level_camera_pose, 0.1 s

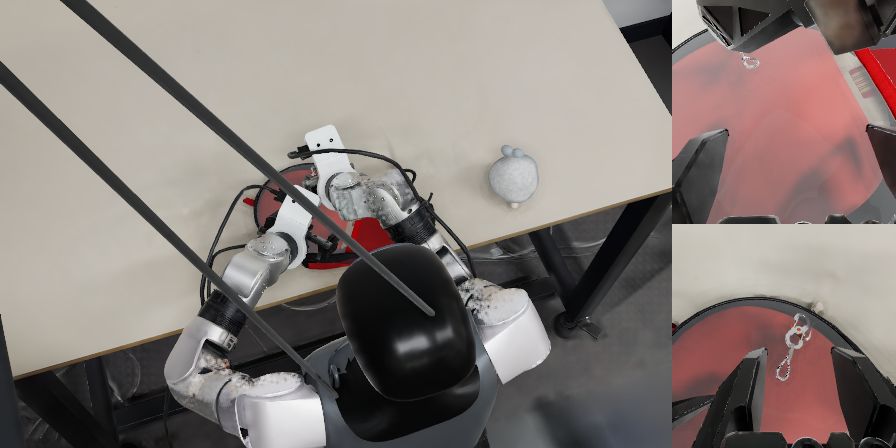R -24 1125 666, -29 71 64, 91 0 41, 35. L -32 1153 600, 39 63 67, 86 1 -50, 77. Camera 1187, 0 89 46, 100 0 0
R494781417471571564591500541035 L492788400539563567586501450077

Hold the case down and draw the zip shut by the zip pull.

R493780417473570566592499538034 L491791398537567564587499450078
